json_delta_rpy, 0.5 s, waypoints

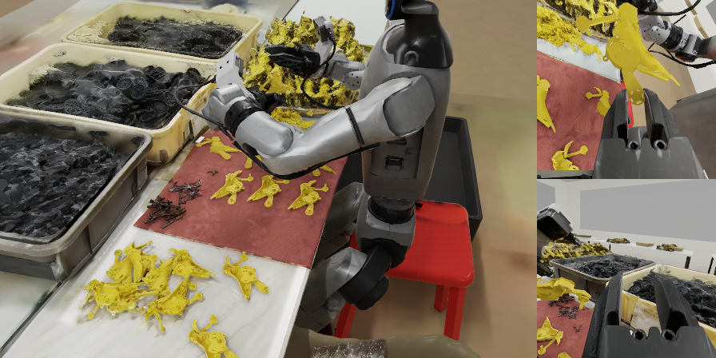R 277 -208 208, 81 49 33, 49 -87 9, 29. L 235 -64 171, -42 -86 -30, -71 10 70, 15. Camera 51 863 687, 17 -78 -60, -98 -21 0

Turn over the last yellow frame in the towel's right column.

{"right": {"position": {"x": 25.5, "y": -26.2, "z": 3.3}, "rotation": {"roll": -4.5, "pitch": 14.9, "yaw": -8.9}, "grip": 1.00}, "left": {"position": {"x": -8.0, "y": 5.5, "z": -68.8}, "rotation": {"roll": 13.4, "pitch": -20.3, "yaw": -4.5}, "grip": 0.00}}
